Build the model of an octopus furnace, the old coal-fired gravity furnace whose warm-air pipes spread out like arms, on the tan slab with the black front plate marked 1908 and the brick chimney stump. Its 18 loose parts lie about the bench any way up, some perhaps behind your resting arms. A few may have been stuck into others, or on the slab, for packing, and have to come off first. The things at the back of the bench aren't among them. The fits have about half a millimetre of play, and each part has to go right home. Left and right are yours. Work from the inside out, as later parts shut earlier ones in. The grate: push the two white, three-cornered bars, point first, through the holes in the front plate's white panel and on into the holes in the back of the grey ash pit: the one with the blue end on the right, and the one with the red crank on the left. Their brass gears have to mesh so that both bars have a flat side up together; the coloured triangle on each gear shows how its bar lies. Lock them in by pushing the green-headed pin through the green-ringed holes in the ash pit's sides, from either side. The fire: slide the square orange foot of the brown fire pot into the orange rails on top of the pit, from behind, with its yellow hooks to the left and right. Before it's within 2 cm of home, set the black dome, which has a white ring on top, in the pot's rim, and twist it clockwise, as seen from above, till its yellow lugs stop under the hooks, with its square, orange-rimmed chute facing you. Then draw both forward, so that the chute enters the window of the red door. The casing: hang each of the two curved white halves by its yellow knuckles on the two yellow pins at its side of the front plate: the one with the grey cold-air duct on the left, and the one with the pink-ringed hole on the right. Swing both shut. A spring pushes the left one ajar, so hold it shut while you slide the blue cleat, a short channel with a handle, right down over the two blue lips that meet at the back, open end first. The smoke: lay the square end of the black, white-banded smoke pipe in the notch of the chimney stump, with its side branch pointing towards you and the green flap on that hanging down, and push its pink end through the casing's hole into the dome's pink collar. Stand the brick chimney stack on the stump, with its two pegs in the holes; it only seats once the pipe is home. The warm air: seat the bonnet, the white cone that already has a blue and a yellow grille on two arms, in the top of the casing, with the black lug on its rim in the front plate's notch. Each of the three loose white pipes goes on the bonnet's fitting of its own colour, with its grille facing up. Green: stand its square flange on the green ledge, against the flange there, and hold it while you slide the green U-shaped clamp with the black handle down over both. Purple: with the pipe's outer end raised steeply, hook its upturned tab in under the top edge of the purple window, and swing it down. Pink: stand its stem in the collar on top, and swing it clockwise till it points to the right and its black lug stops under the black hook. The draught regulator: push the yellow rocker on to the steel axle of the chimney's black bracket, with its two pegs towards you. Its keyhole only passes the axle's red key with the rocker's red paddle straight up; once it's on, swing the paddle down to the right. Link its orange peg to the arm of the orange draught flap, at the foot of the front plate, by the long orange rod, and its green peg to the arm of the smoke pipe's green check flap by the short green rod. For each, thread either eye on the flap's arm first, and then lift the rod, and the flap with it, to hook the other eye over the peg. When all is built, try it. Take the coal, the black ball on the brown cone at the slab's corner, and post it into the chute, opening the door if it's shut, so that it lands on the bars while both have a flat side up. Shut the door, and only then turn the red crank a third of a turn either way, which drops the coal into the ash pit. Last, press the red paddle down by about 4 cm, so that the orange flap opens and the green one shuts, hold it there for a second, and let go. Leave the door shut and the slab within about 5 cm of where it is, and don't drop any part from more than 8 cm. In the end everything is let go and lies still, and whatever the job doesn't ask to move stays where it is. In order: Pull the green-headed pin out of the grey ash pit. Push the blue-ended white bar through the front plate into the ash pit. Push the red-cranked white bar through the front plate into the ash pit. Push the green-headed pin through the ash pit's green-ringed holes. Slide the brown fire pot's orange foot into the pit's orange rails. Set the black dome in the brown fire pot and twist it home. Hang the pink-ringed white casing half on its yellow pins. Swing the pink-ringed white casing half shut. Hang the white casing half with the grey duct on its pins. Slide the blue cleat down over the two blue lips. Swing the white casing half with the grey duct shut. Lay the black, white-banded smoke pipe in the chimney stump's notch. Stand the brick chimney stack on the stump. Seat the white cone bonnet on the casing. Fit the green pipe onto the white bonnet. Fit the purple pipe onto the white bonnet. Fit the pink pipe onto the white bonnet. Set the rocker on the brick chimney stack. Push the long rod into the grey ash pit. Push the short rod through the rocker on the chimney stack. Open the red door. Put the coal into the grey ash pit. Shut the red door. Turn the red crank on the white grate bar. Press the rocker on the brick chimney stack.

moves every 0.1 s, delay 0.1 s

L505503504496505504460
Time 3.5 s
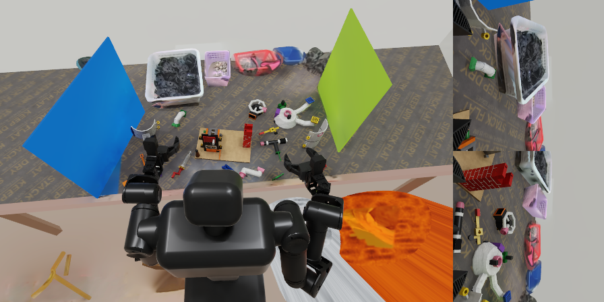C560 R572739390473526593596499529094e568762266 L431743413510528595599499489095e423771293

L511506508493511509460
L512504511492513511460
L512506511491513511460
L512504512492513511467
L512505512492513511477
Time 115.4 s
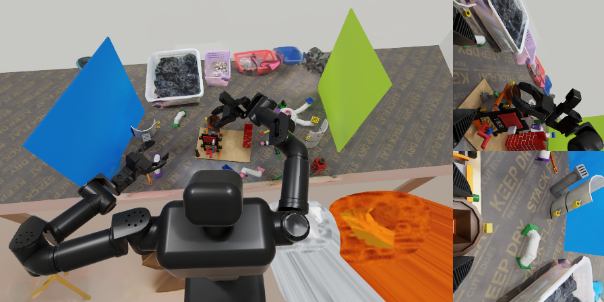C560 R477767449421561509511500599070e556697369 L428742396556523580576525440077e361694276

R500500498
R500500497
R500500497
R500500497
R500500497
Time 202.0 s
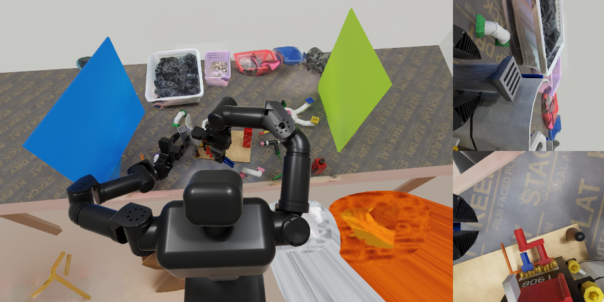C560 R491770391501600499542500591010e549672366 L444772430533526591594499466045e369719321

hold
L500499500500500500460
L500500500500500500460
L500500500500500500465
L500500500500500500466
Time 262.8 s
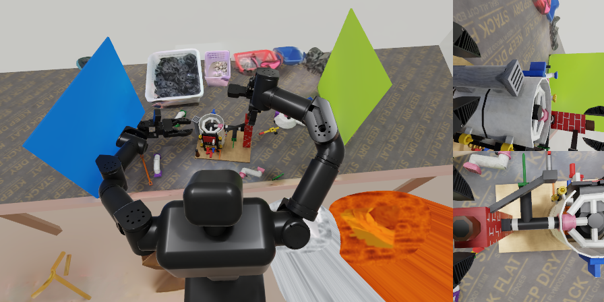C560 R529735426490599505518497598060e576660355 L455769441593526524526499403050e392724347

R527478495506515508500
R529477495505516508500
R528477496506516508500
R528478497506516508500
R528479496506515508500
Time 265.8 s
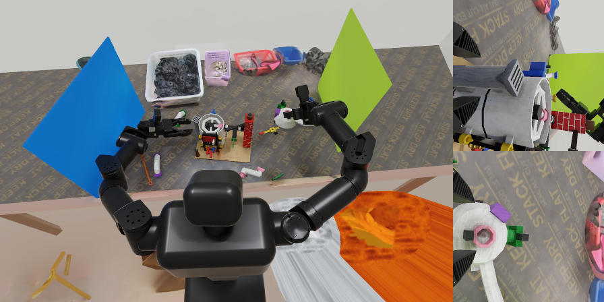C560 R582764459480576561595501530057e606690343 L455769441593526524526499403050e392724347

R505510506501503501500
R502507505
R503506504500501501500
R502505505500501501500
R502506504500502500500
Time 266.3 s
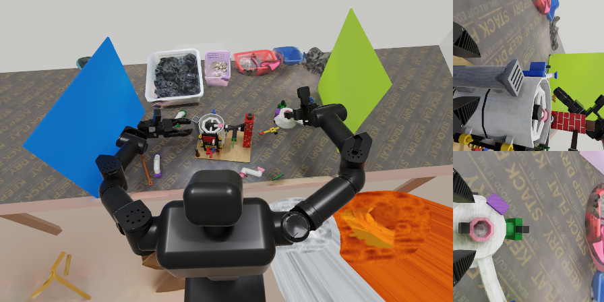C560 R584767461481576563596502527057e605692345 L455769441593526524526499403050e392724347

R501506504
R501505504501501501500
R501503502
R501502500
hold
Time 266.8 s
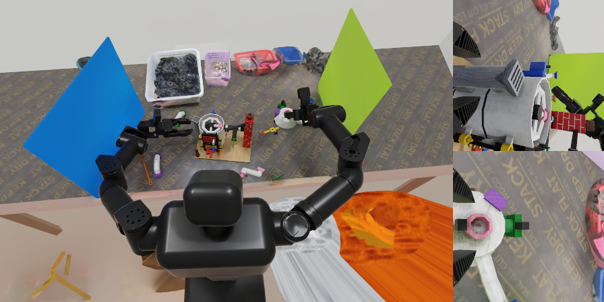C560 R585769462482575564597502525057e604693346 L455769441593526524526499403050e392724347

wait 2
R497508507
R496513512
R494516511
R498511508
R499510506
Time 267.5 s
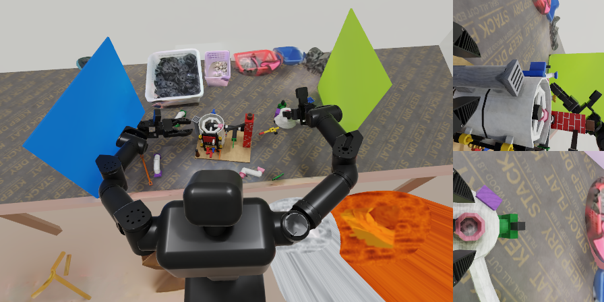C560 R583773466481575564597503525057e600695349 L455769441593526524526499403050e392724347

R499508506
R498508505
R499507504
R499506503
R499506503
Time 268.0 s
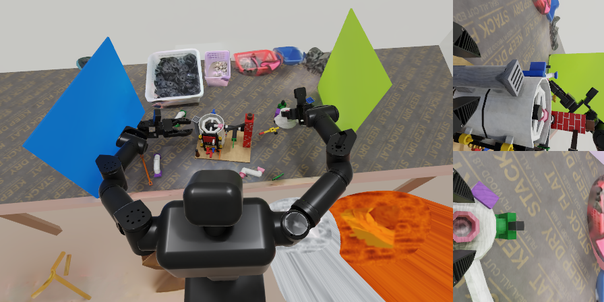C560 R583776469481575564597503525057e597698352 L455769441593526524526499403050e392724347

R498506504
R499506503
R500504501
hold
hold
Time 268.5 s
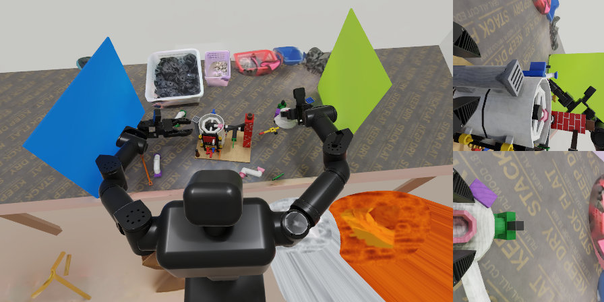C560 R582778470481575564597503525057e595699354 L455769441593526524526499403050e392724347

hold
R500501500500500499460
R499500500500500499460
R499500500500500500460
R499500500500500500463
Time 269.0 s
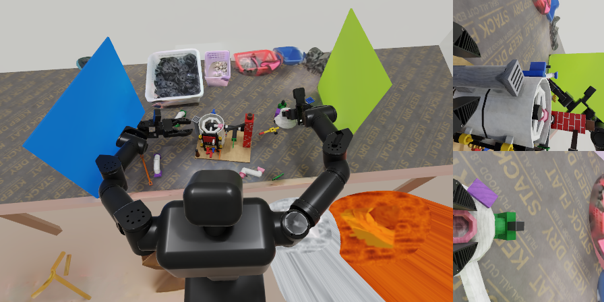C560 R582778470482575564597502525038e595699354 L455769441593526524526499403050e392724347

R500500500500500500463
R500500500500500500463
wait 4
R492478501500497500490
R485457501500495500490
R467448506502490501490
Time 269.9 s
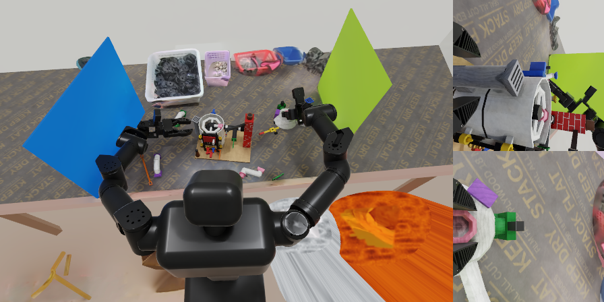C560 R580775469481577561596502527038e594697354 L455769441593526524526499403050e392724347

R454452509503486501490
R445462507502483500490
R446463506502483500490
R450462507502484500490
R451461507502484500490
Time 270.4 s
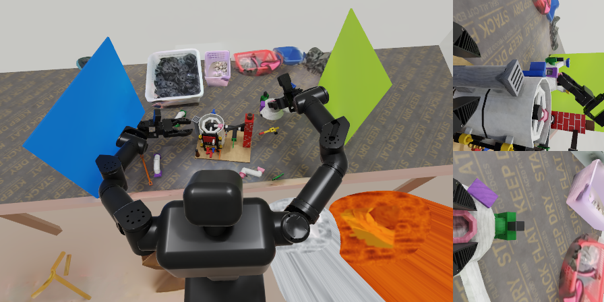C560 R554756471463576553584502555038e587687359 L455769441593526524526499403050e392724347

R449461507502484500490
R450462507502485500490
R458468502502487500490
R467474497502489500490
R471479494502490500490
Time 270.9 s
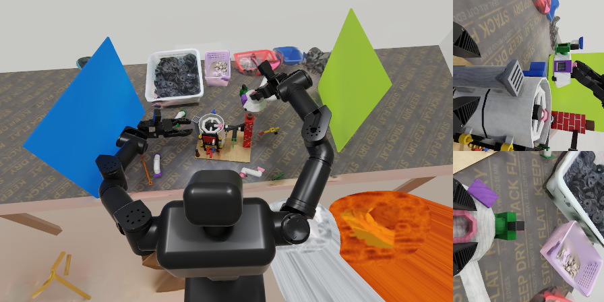C560 R532743472451576543568502574038e575682364 L455769441593526524526499403050e392724347

R479483497502493501490
R478486491502493501490
R476487484501492500490
R470485479501490501490
R479487486502493501490
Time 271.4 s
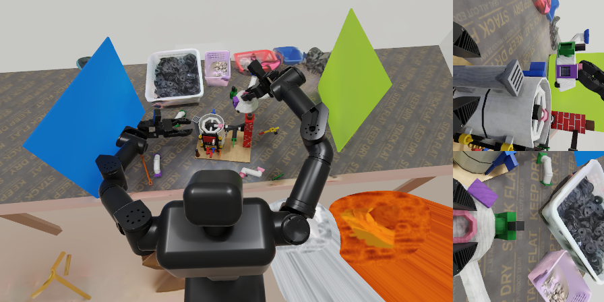C560 R519739465446576535556502583038e573678364 L455769441593526524526499403050e392724347

R480488486502494501490
R476487482502492501490
R470485478501490501490
R479487486501493501490
R479487486502493501490
